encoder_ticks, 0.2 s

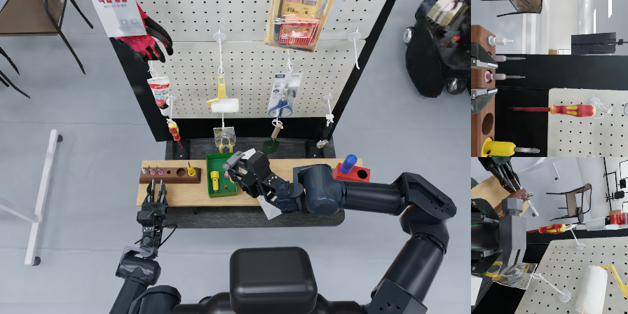R joints -77 -43 83 -129 -100 23 -44, 433 63 407, 64 63 -44, 70 -72 -2, 30. L joints 23 37 -8 -101 32 -19 12, 462 346 210, 100 -3 2, -3 -100 1, 24. Camera 15 48 1322, 44 1 -90, -1 -100 -2
1169,1560,2987,580,908,2307,1542,30,2312,2473,1952,899,2408,1829,2185,24

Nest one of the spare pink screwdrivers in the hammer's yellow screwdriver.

1169,1560,2987,580,908,2307,1542,0,2314,2474,1949,905,2408,1835,2184,23
